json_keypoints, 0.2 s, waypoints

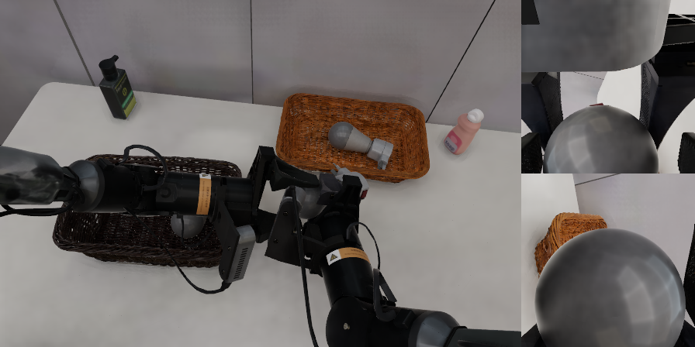R 307 -102 183, 92 21 -33, 37 -15 92, 50. L 285 -74 191, 21 -94 -26, -36 17 -92, 74. Camera 0 -57 675, 56 8 -83, 15 -99 0
{"right": {"points": [196.7, -127.1, 223.0, 294.2, -96.8, 150.8, 320.0, -107.2, 215.5]}, "left": {"points": [260.1, 39.2, 221.8, 267.8, -65.8, 147.4, 301.9, -82.1, 233.8]}}

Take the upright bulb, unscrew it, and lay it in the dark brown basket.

{"right": {"points": [196.7, -127.3, 222.9, 301.7, -100.1, 169.6, 312.4, -104.4, 196.4]}, "left": {"points": [263.0, 37.8, 222.7, 272.2, -66.9, 147.6, 306.1, -83.3, 235.4]}}
